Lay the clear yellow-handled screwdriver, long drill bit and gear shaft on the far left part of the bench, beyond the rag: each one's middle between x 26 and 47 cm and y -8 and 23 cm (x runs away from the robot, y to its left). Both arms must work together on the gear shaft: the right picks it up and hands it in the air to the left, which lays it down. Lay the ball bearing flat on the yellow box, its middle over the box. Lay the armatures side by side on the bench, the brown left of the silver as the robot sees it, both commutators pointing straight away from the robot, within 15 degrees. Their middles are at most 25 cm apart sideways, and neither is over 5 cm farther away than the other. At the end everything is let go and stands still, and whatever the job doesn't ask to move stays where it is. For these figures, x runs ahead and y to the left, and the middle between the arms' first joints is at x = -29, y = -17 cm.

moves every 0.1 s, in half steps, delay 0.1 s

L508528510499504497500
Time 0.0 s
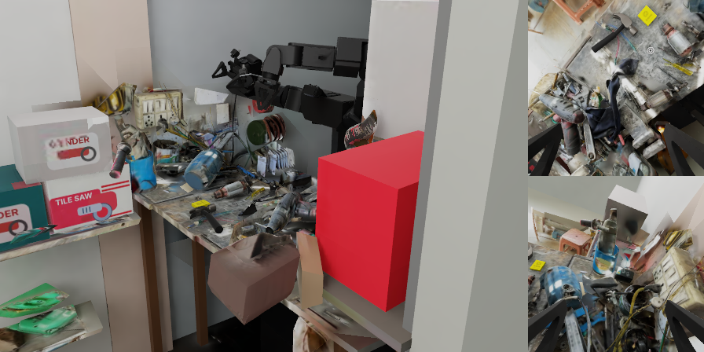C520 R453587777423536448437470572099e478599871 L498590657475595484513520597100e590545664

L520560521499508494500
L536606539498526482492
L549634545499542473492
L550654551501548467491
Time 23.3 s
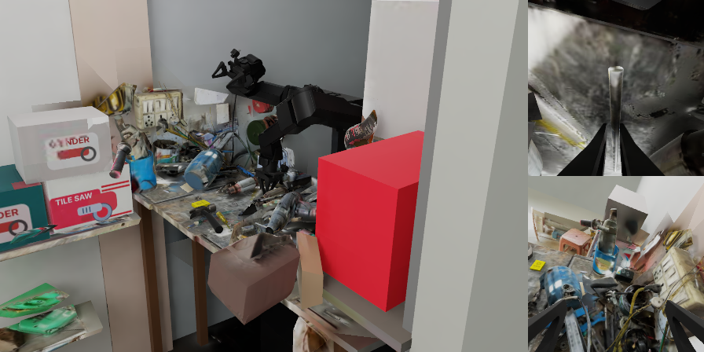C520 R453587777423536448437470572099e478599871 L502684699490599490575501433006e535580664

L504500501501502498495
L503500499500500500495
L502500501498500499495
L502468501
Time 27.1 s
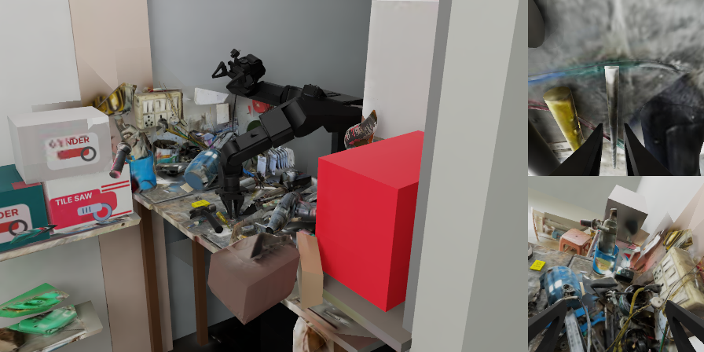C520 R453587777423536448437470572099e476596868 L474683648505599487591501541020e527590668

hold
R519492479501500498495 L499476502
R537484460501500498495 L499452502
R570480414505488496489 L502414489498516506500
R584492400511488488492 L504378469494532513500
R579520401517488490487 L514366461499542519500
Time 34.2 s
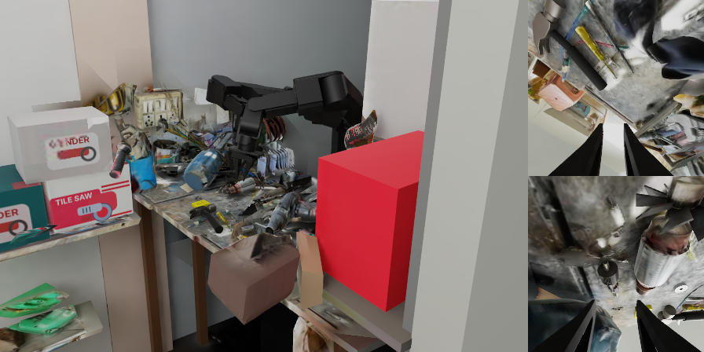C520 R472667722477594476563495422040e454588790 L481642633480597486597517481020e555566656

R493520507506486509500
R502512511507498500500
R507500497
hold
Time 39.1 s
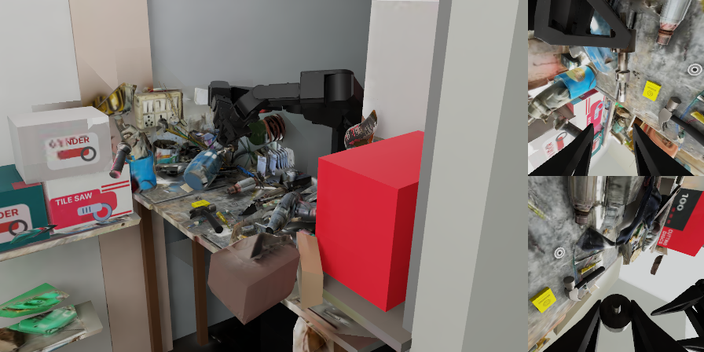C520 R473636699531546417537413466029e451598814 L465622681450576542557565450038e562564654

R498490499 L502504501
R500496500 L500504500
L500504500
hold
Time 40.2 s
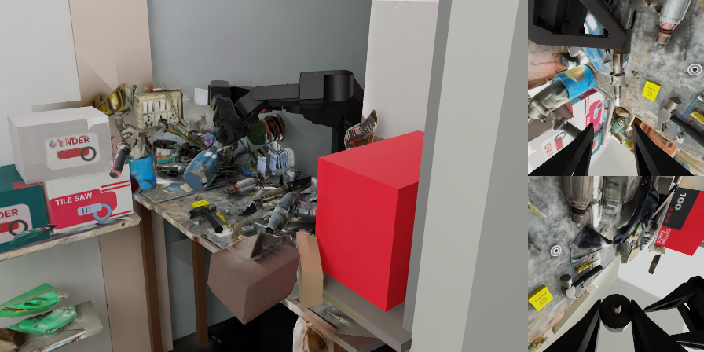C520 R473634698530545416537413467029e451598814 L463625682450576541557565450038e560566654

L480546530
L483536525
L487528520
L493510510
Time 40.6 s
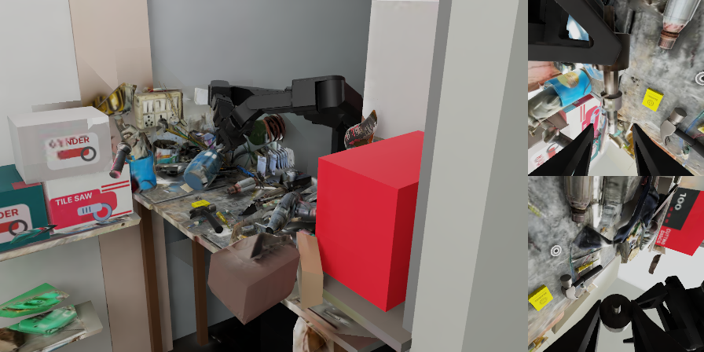C520 R473634698530545416537413467029e451598814 L460634686451577541558564450038e555569655

L498498503
L498492499
L498492499
L498492499499500502463
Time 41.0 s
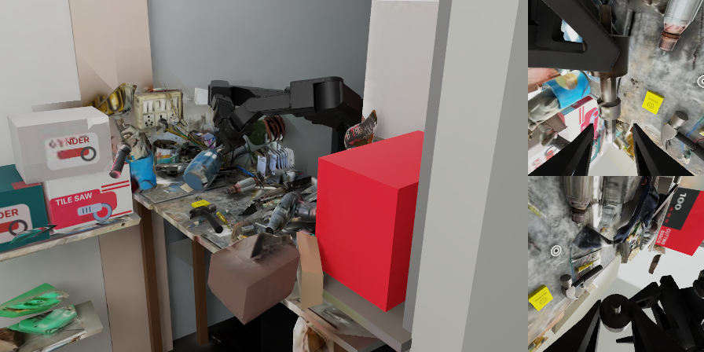C520 R473634698530545416537413467029e451598814 L460634686451577542558564450038e554570655

L498492499499500502463
L498494499499500502478
L498494499499500502486
L498496499500500500486
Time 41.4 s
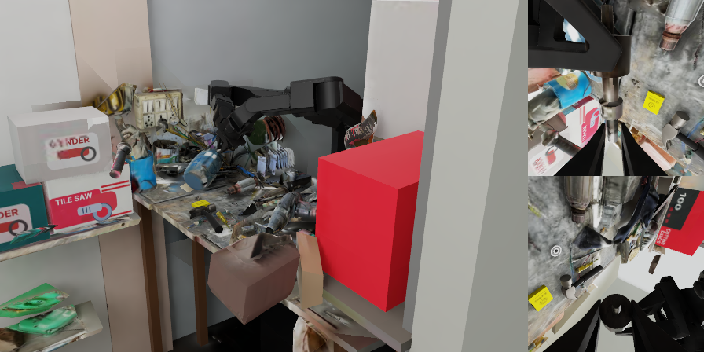C520 R473634698531545416537413467029e451597814 L460634687451576542558564450015e554570655

L500496500500500500486
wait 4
R500500500500500500528
R500500500500500500528
R500500500500500500525
R500506500501500498506
R500508500
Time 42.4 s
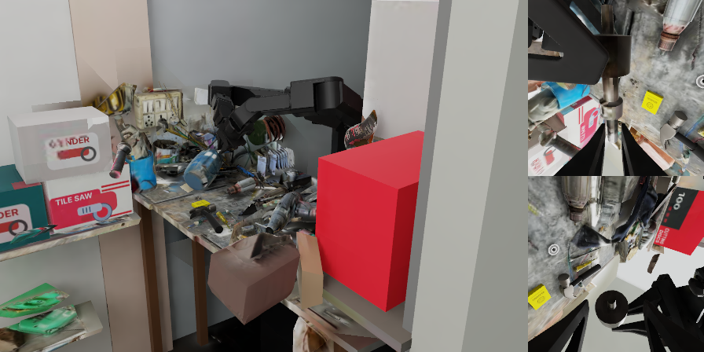C520 R473633698530545416537413467055e451597815 L460634686451577542558564450015e554570655

R499508502
R499508502
R492494523
R484482545
R469476564517502504500 L501480484
R465474566532502507500 L503460471
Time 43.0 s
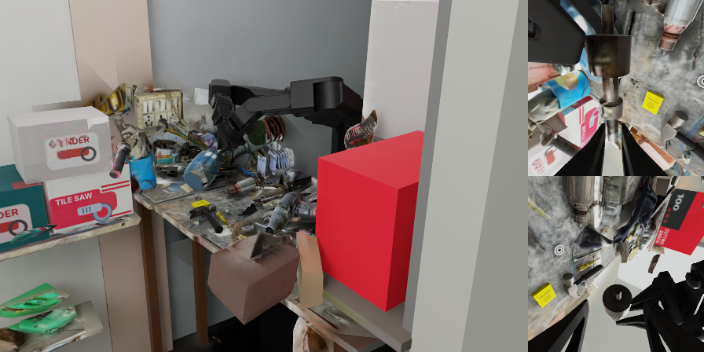C520 R469633706531550419536415461055e452593818 L461634687453577543558564450015e554569655

R476474542548502511500 L503478420486516503490
R479494527563506511500 L504504382472532505490
R483496508566502513500 L511536370468534500490
R487496505567502511500 L513548381463542497490
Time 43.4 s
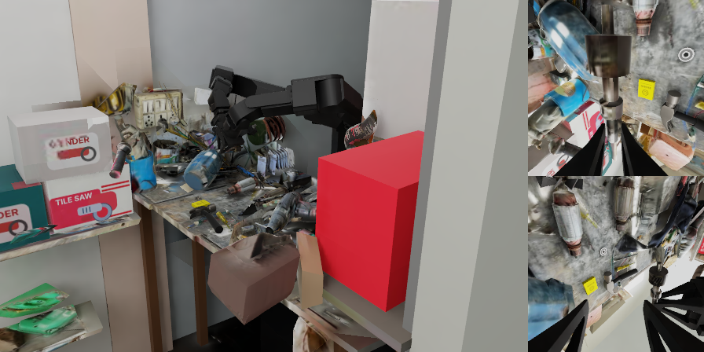C520 R467630714528580447540440431055e458578813 L462633672462584539540553425015e554569656

R472504510568506514500 L511554394463548497490e471524504
R468504508566506513500 L507558396463548497490
R467510509566506513500 L507560396457550495490
R464514510563506514500 L504556401461548498490
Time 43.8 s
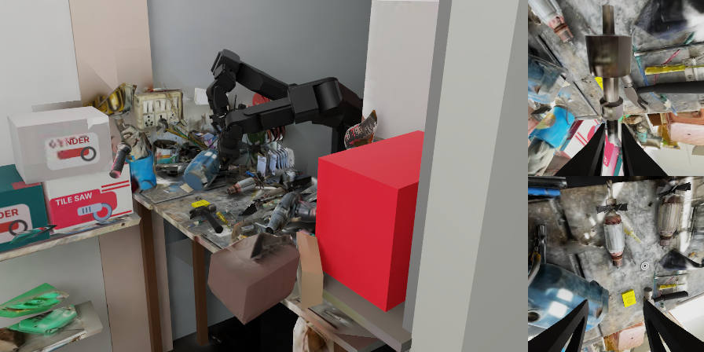C520 R464632718521597492542483411055e466563793 L465642653477594526502527404015e549573656

R474508507537506510500 L507552401462548499490
R479502498509506508500 L508552399462548499490
R488496504 L507552396461548498490e450546517
R493494503e488512511 L505550400461548498490e446544524
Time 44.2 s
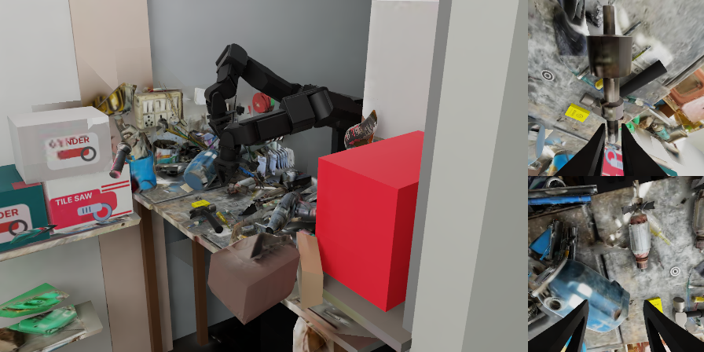C520 R461634718517598508541500409055e472558781 L467652636484599507461500408015e542581657

R495496504e486512510 L506550398455548499490
L504550404460548502490
R501510503 L509562412462548499490
R499506502 L504576426465546498490
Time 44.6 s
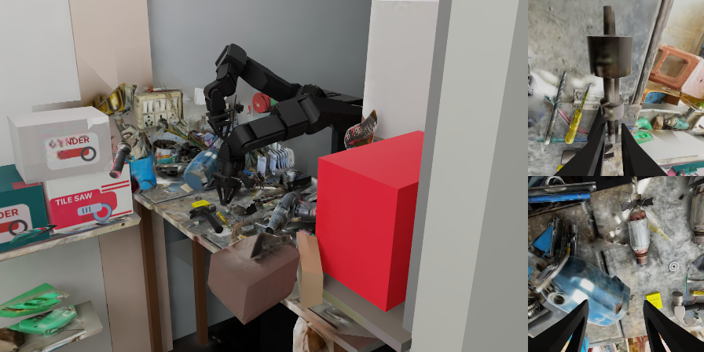C520 R460632718516599506540499408055e472558782 L469662616482596480428474436015e534588661

L502584461479530498490
L508588484493514496490e468546519
L510572499499506494490e468538522
L516550491492502490490
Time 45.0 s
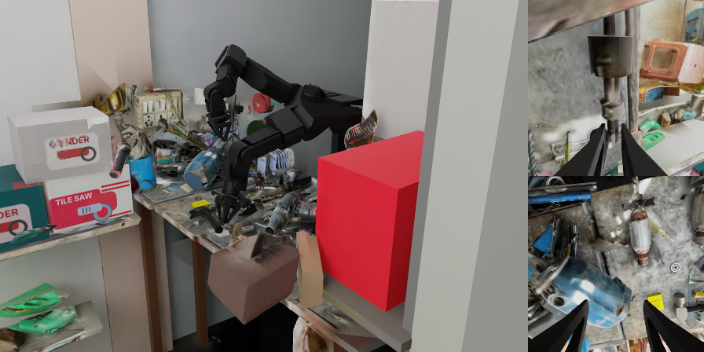C520 R460633718516598507540500408055e471559782 L469676611479594474419469450015e530594663

Re492508504 L506528494
Re492508504 L503522495
L502518494
L503518495e487516513
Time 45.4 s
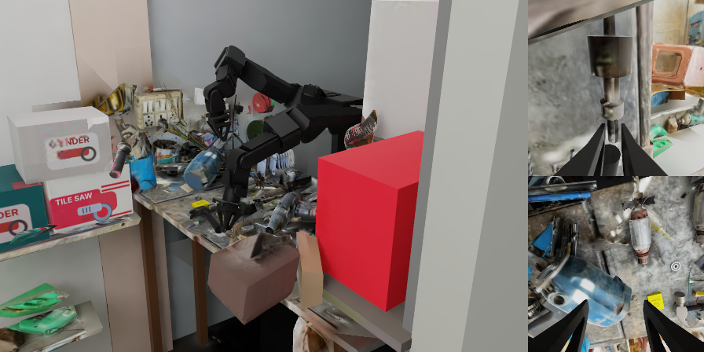C520 R460633718516598506540499408055e470560782 L469679610480594474419469450015e527597665

L503514495e487512513
L504506491495500497490
L503502492
L500502493
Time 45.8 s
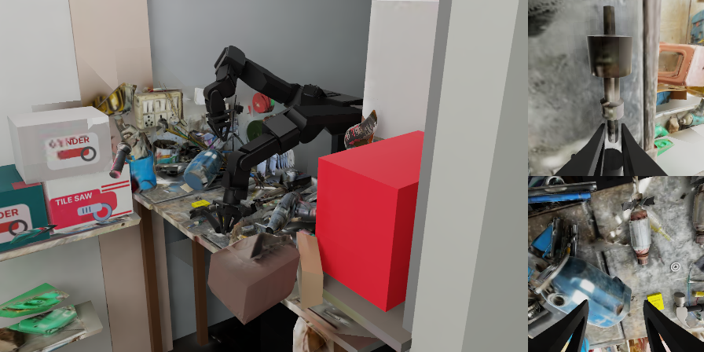C520 R460633718516598507540499408055e470560782 L469680611480595475419469450015e526598666

L502504494
L502504494
L503506499
L503506499
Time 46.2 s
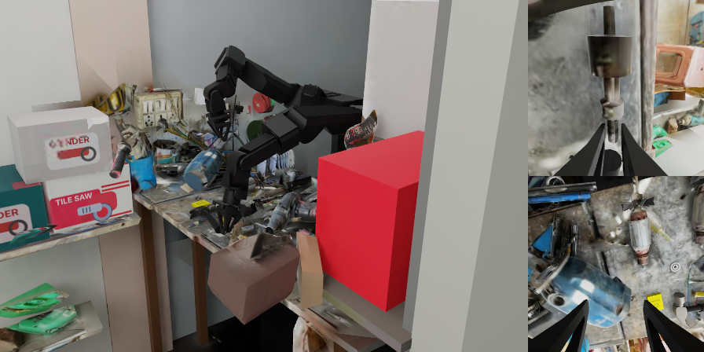C520 R460632718516598506540499408055e470560782 L469680610480594474420469449015e526598666

hold
hold
L503506502
L505510503
L507510504500500500514
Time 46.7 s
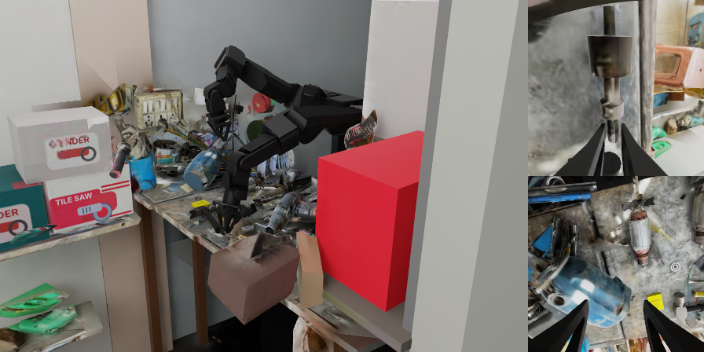C520 R460632718516598506540499408055e470560782 L469680610479594473420468450015e526599666

L508506503501500498508
L505500503503500499507
L503496499
L503496499
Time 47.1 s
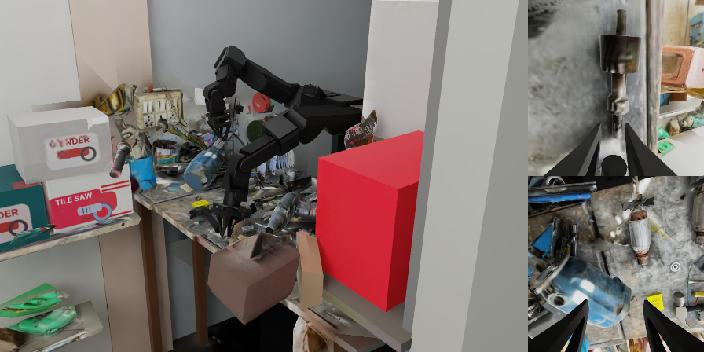C520 R460632718516598506540499408055e470560782 L469682611480594473419469450023e526597666

L501496498
R508518481500496500500 L510472507
R515536464499494502500 L513444513
R528562434493482510500 L521398526503496502500
R536574411489472517500 L520364528502494504500
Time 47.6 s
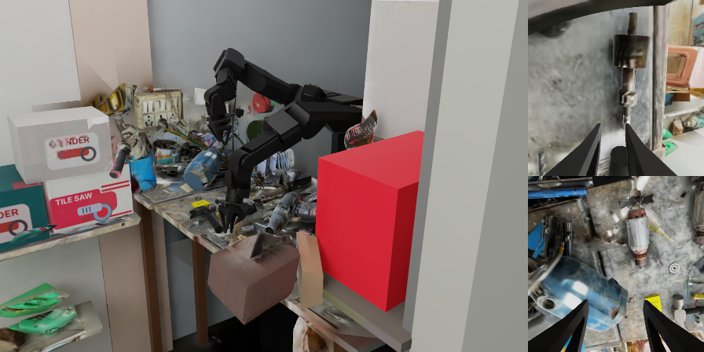C520 R461639713512599505544499410055e469565777 L472675613482595473420470448023e530589666

R546580403489466517494 L520376531511468505500e543400505
R546582403489466517494 L517408528519442508500
R542582405489466517494 L527440513516438501500
R539582406486468517500 L533450515521434502500
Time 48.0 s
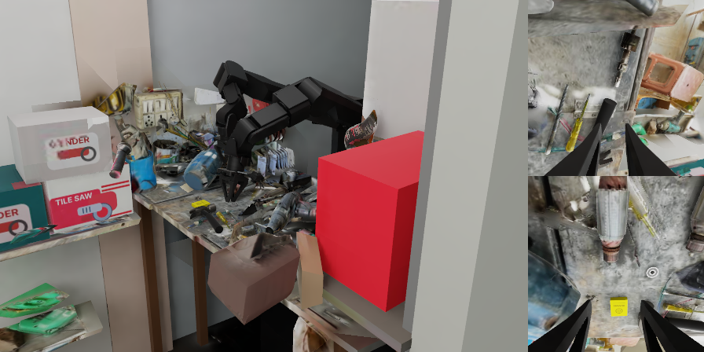C520 R469655694498600496565498424048e470575763 L474655621486597480445475420023e537573666

R533580419491476513500 L535442512518436502500
R529578432494482508500 L531434518517436504500
R511562455496492507500 L534442528519436503500
R499552480 L538452533521438502500
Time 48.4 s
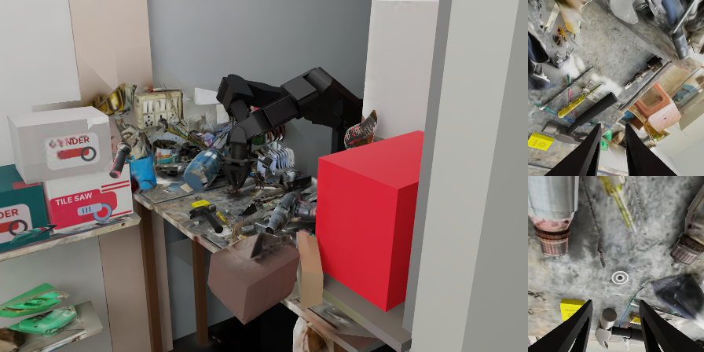C520 R475670680493599489576498435047e472585752 L480644624491599488492487401023e544565666

R491528492 L540456537521438502500
R492510494 L541454535519436503500
R497500493 L540452537521436505500
R499500494 L540452537521436505500
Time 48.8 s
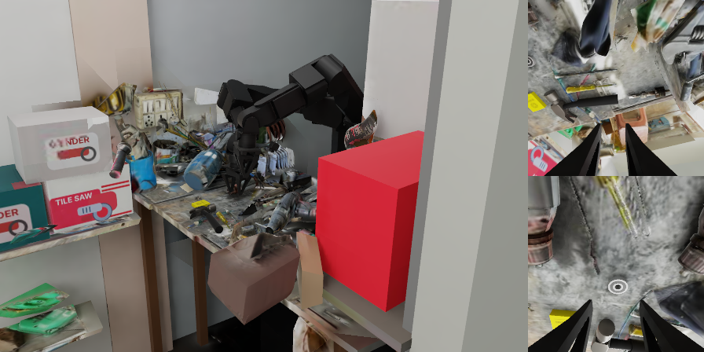C520 R474673680493599489575498434047e472589750 L486635631491600500542503409023e551555669

R499500494 L540452537519436503500
R499498497 L538450537519438503500
R499498497e497510501 L536450536514456505500
Re493512503 L535450533507472504500
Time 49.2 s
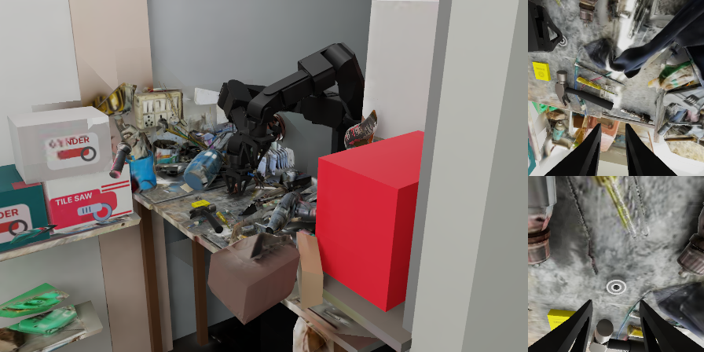C520 R473673680489599490575501434047e472589750 L494627638488599509576515437023e559548672

R508502498 L523468523505486503500
R503502502 L509484508
hold
hold
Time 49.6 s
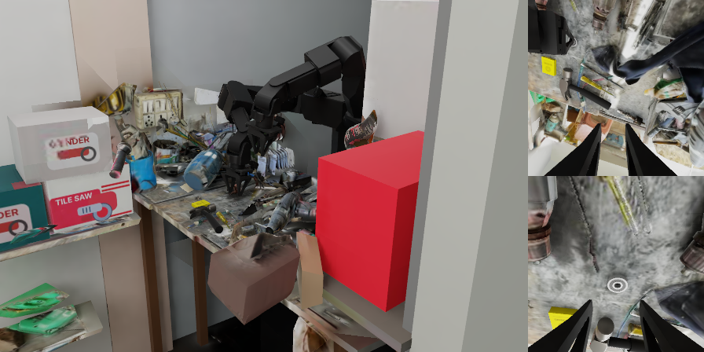C520 R474674679491599489575500434047e472590750 L496623641486599509580517442023e563544674

hold
R496500502
hold
hold
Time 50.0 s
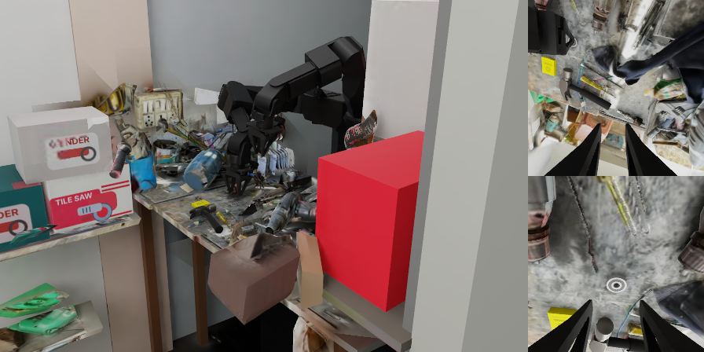C520 R474673679491599489575499434047e472590750 L497623640486598510580517442023e563544674

hold
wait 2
R501518496
R499534490
R499548490
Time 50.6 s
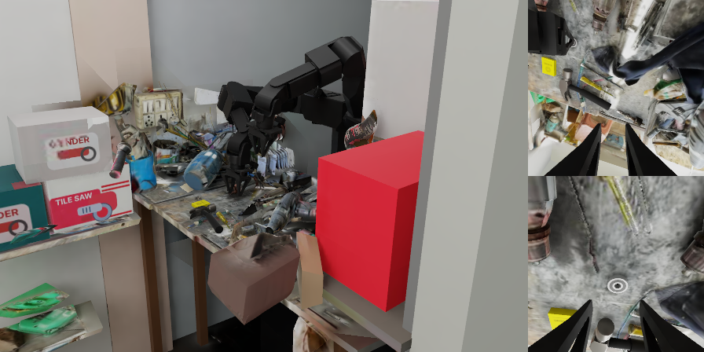C520 R474676679492599489575499434047e472592750 L497623640486598510580517442023e564544674

R498546489
R498534492
R499524494
R496512495
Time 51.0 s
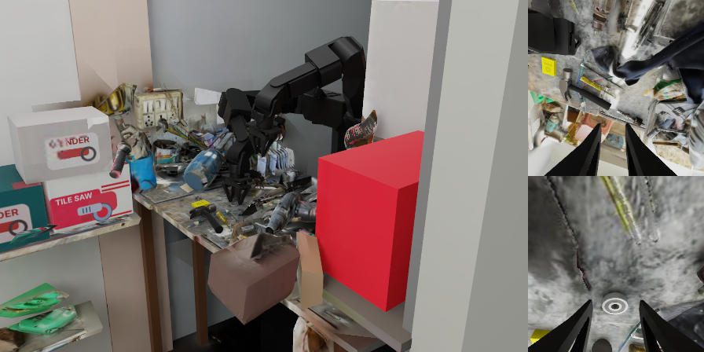C520 R473683678493599489575498434047e471597748 L497623640486598510580517442023e564544674

R499508494
R501508496
R501506496e502510494
R501506496
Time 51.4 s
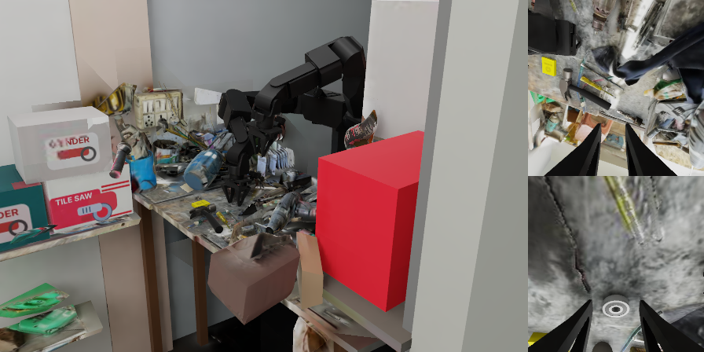C520 R472684678491599489575500434047e471598748 L497623640486598510580517442023e564544674

R505504496
R505502496
R505502496
R505502496
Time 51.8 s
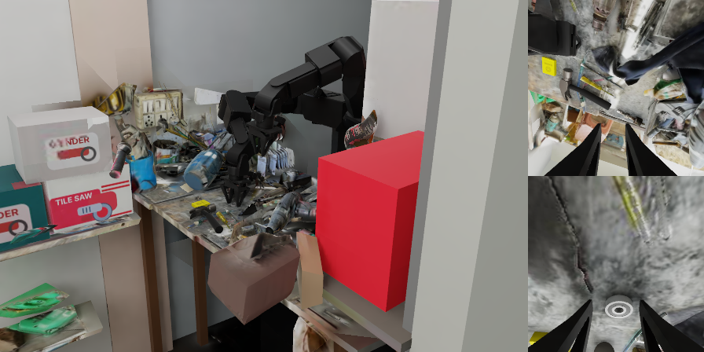C520 R472684678491599489575499434047e471599748 L497623640486598510580517442023e564544674

R504502498
hold
hold
R502502501502500501460
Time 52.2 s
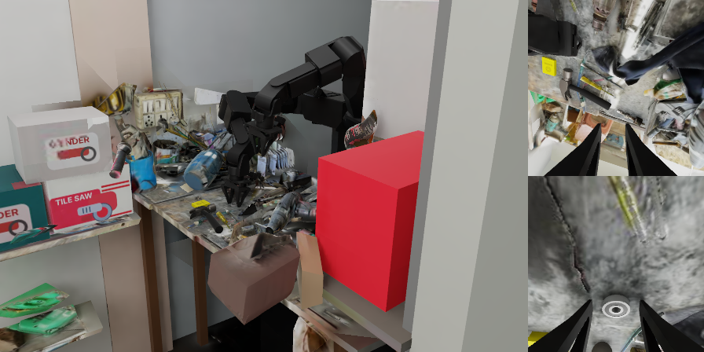C520 R473684677491599489575499434047e472599747 L497623640486598510580517442023e564544674

R502502501502500501460
R503500499500498500468
R503500499500498500476
R503500499501498498476
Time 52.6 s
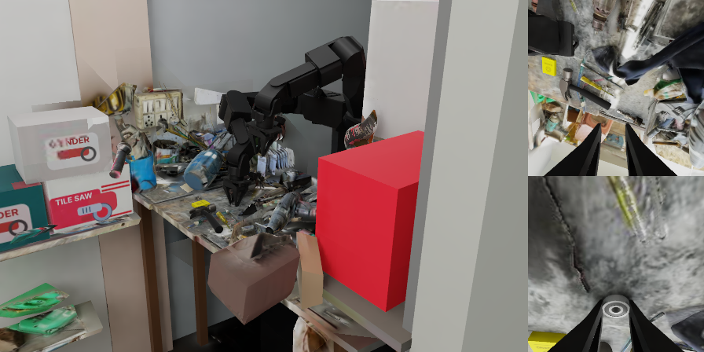C520 R473684677491599489575500434025e472599747 L497623640486598510580517442023e564544674

R502500501500500500476
R490474501
R480450501
R426446499
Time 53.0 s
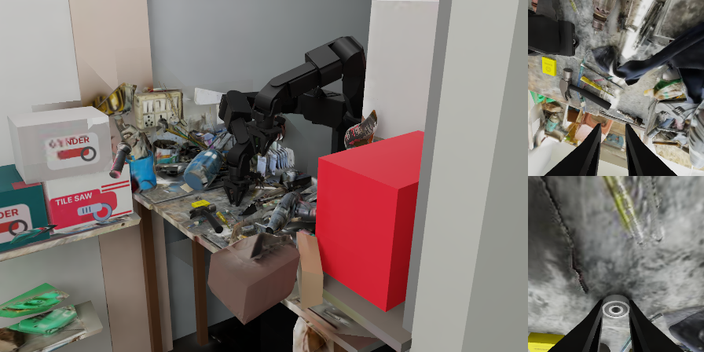C520 R474683678493599491576499435025e472598747 L497623640486598510580517442023e564544674

R371446495
R332472502497512508490
R333488508498514506490
R383502506498512506490
